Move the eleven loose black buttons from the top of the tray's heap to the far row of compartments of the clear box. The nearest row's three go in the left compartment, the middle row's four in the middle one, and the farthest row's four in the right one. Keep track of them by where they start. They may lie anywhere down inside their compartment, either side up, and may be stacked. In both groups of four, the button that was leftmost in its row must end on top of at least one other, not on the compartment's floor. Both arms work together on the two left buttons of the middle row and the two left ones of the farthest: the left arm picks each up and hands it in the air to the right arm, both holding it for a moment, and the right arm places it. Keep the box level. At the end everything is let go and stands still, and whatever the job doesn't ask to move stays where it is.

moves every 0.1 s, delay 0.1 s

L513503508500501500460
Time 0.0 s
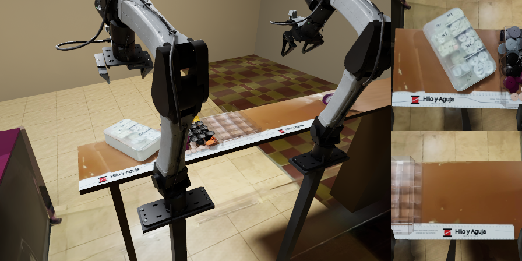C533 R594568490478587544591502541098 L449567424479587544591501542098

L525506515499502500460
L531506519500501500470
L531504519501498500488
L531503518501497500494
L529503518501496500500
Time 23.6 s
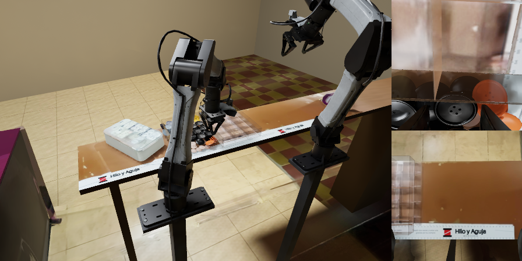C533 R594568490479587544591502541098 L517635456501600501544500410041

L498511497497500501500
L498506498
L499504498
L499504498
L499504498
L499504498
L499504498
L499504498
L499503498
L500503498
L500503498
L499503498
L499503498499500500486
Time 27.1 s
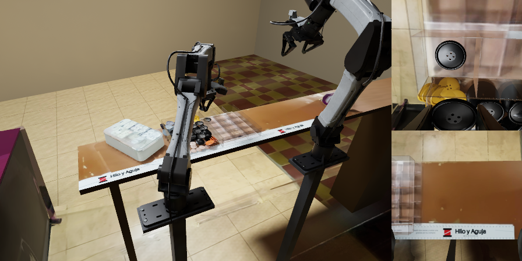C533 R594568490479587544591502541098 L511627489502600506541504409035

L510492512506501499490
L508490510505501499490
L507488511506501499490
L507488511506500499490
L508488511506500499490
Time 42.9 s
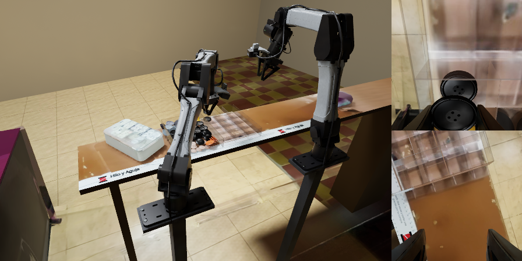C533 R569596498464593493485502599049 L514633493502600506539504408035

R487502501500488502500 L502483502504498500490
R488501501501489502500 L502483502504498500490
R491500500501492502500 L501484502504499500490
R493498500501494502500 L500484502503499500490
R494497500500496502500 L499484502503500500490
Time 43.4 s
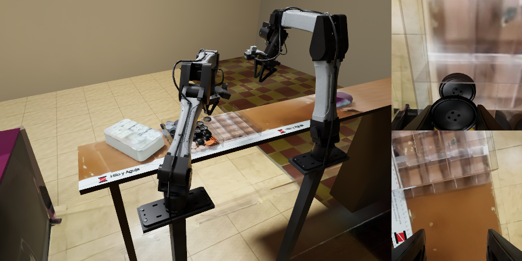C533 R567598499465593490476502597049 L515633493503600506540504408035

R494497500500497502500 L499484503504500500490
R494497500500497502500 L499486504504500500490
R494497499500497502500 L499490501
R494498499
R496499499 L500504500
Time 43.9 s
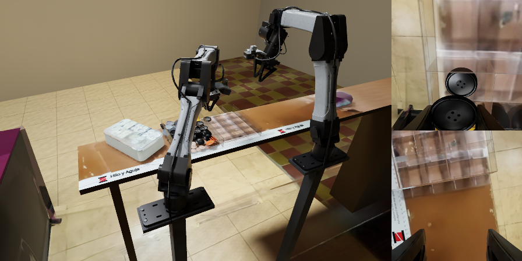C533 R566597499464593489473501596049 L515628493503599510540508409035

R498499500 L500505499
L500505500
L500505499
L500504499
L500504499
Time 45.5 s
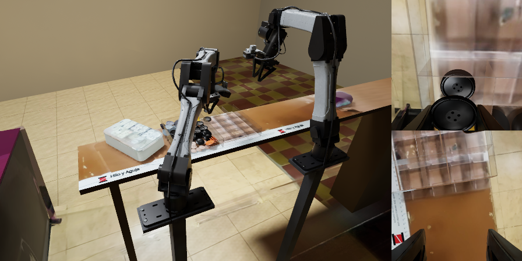C533 R565597499463592488473501596049 L515631493502600507540505409035

L498520497495500501490
L499517499497500501490
L499511500
L499508498
L499508498
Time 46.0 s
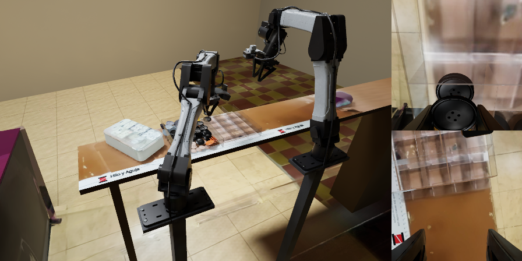C533 R565597499463592488473501596049 L515635492502600504540503408035

L499509498
L499508499
L499507499
L499506499
L499506499
L499505499
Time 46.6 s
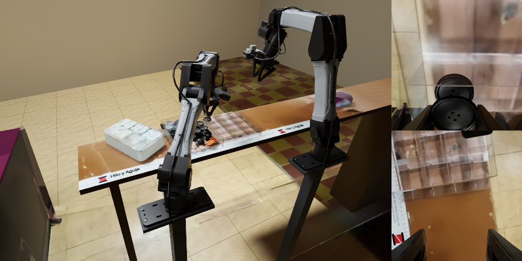C533 R565597499463592488473501596049 L515635492502600504540503408035

L499504499
L499503500
hold
hold
hold
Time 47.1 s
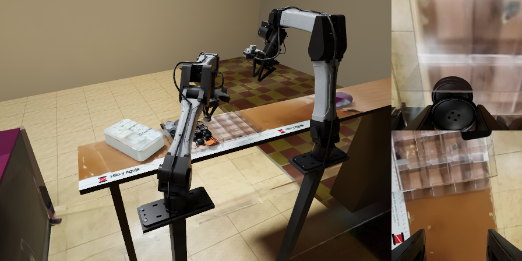C533 R565597499463592488473501596049 L514637491501600502540502408035

L500498501
L500498501
L500498501
L500498501
L500498501
L500498501
L500498501500500500514
L500498501500500500507
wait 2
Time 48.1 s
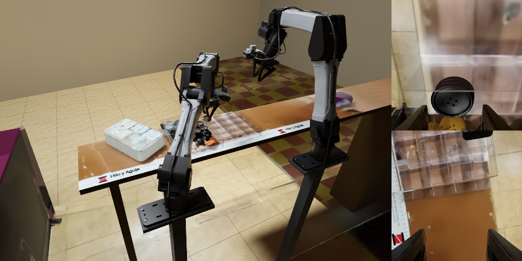C533 R565597499463592488473501596049 L515636492501600503540502408042

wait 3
L501493501502500499500
L501486502503500499500
L501472502506500498500
L501457504509500498500
L501456503509500498500
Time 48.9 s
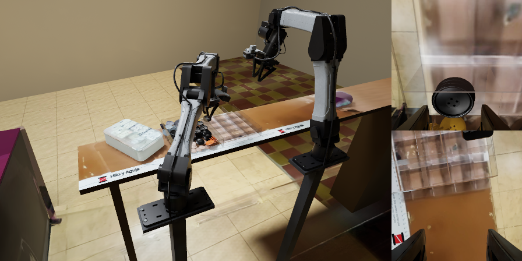C533 R565597499463592488473501596049 L515636492502600504540503408042

L490457493508500498506
L478462483506500499506
L478469479503500499500
L470472478
L467477476502500500500
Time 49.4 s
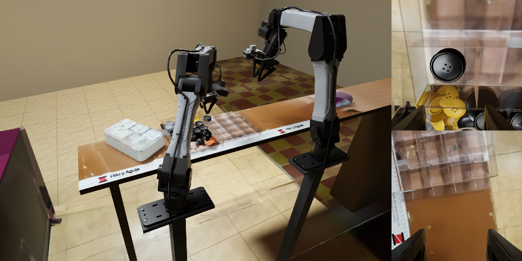C533 R565597499463592488473501596049 L509627487502600508541506409047

L467478472
R489504494501497499500 L467476472502502499500
R479507487503493498500 L466476472502502499500
R472510481503490497500 L467478472502502499500
R471512478502489496500 L467480471502502499500
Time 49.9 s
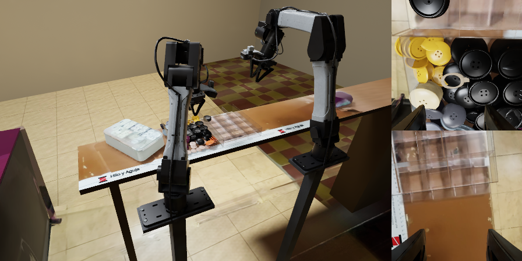C533 R560599496465593488466500594049 L496624476501600504542503409047

R474511478503490496500 L468481470502503499500
R475511479504491496500 L469482470502503499500
R475513478503491496500 L469482470503503499500
R475511478504491496500 L469483470502503499500
R475511479504491496500 L470484470502503499500
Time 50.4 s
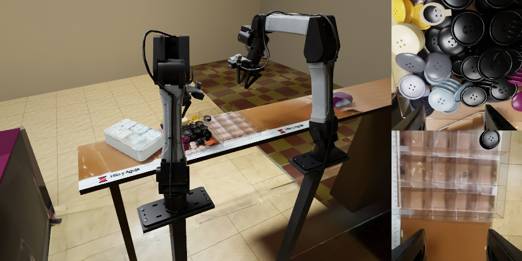C533 R547602489471595488450496587049 L482620464501600502542502409047

R476513479503491495500 L470485469502503499500
R475515479503490495500 L470486467501503499500
R475517481503491495500 L471486468501503499500
R474517482503491495500 L471486467501503499500
R473516483504491495500 L471487466501503499500
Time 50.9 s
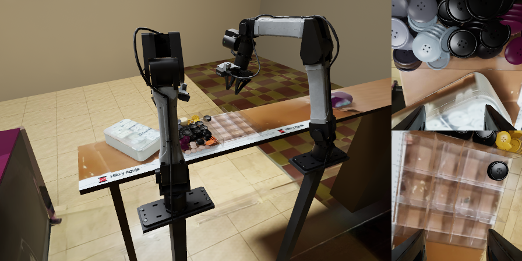C533 R536606480477597488437495577049 L469617453501600501542501409047

R472513484505490496500 L472488466501504499500
R470510486506490497500 L472488466501504499500
R469509486506490497500 L472489465500504499500
R469509487506490498500 L473489466500504500500
R469510486506490497500 L473489466501504500500
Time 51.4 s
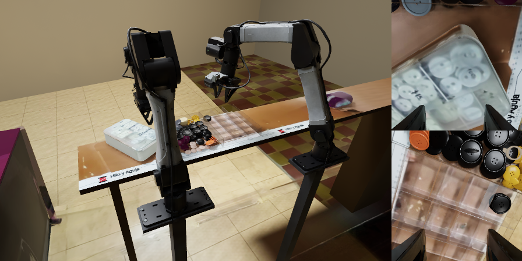C533 R525611472484598489425495566049 L455615441501600499542499409047

R470510485506490497500 L472490465500504500500
R471509485506489497500 L473490465500504500500
R470511483506488497500 L484492475500504501500
R467512482506487496500 L495494485501505501500
R473511484505488496500 L502495491501504500500
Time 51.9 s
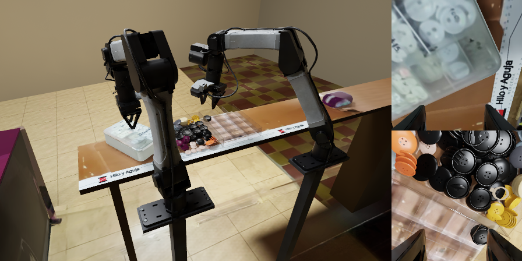C533 R511615466488599494416493554049 L445613433501600498541498409047

R476518486506488497500 L503496491
R480521489506488497500 L503496492
R482522491506488497500 L503496492
R486516494504491498500 L503496494
R492515498504492499500 L502497496
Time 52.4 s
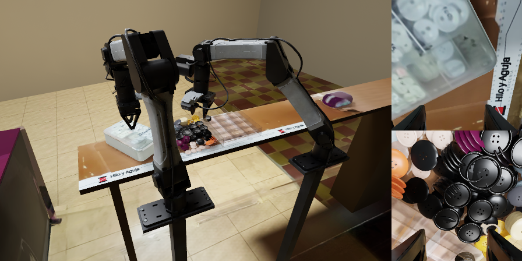C533 R504623460495600497409497542049 L445612431501600499539498408047

R495514501504493500500 L502499498
R498516501504492499500
R503520498503493496500
R504520496502493496500
R503520496502494496500
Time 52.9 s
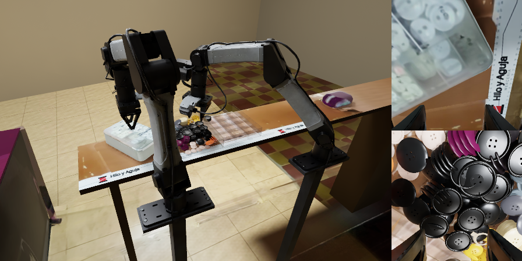C533 R501626461493600500407493536049 L446611430501600499539498408047

R504520496501494496500
R504520497501494496500
R504520496501494496500
R504518496501496496500
R505515496501497496500
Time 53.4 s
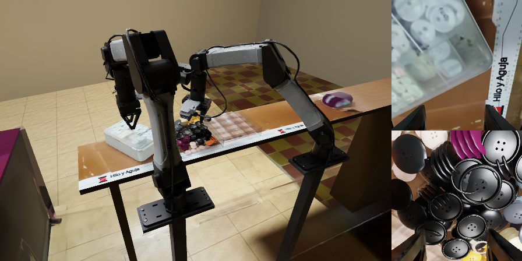C533 R501629461494600501405494532049 L446611430502600499539499408047

R504513496501497497500
R504512496500497497500
R504511496500498497500
R504510496500498497500
R503509497500498498500
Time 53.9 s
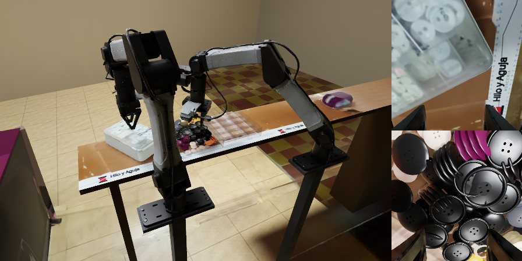C533 R502631461495600501405495531049 L446611430502600499539499408047

R502506498
R501503499
R501500500
hold
hold
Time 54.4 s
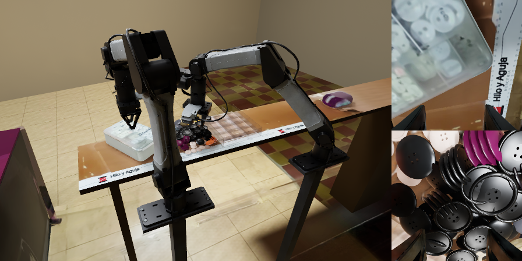C533 R503632460497600501404496529049 L446611430502600499539499408047

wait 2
R498505500500500498500
R497510499499500497500
R496513499499500496500
R495507500
R495501501500501499500
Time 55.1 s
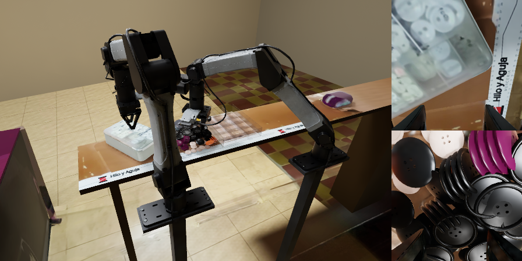C533 R503638460501600500404501529049 L446611430502600499539499408047

R495498502
R496500502500501500500
R497503501
R497504501500501499500
R498504501
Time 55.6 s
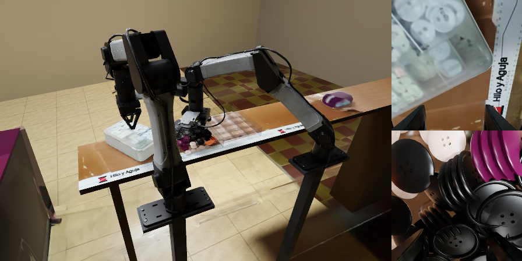C533 R503639460502600500404503529049 L446611430502600499539499408047

R498504501
R498504501
R499504501
R499504501
R499504501
R499504501
R499504501
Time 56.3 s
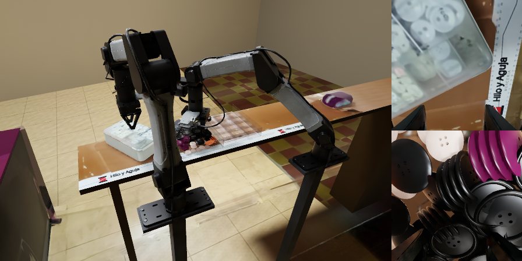C533 R502639460502600500404502529049 L446611430502600499539499408047

R500504500
R501503500
R501503500
R501503500
R501503499
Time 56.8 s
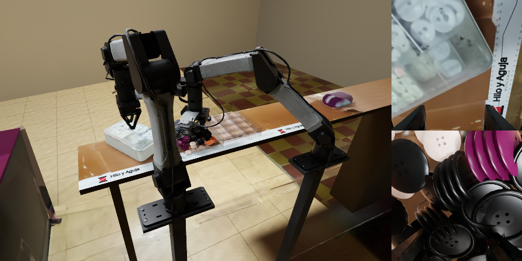C533 R502639460503600500404503529049 L446611430502600499539499408047

R501503499
R502503499499501499480
R501503500499500499480
R503503499499500499490
R503503499499500498494
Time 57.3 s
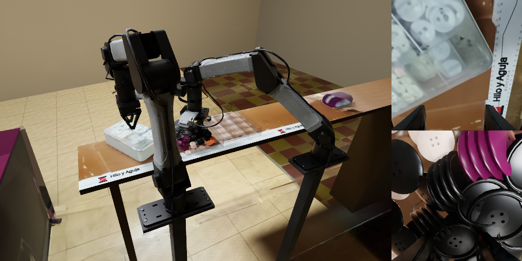C533 R501639460502600500404502529035 L446611430502600499539499408047

R503503499499500498494
R503503499499500499494
R501495500500500501504
R500487500501500503500
R498470501502500506500
R496453502503500510500
R505449513503508511500
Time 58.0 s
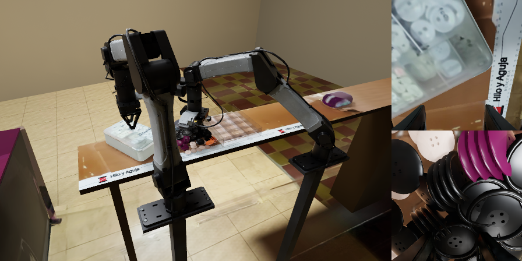C533 R501639460502600500404502529035 L446611430502600499539499408047

R513444524504515511500
R510448522504514511500
R514455531503518511500
R520464535503521509500
R515467529503518509500
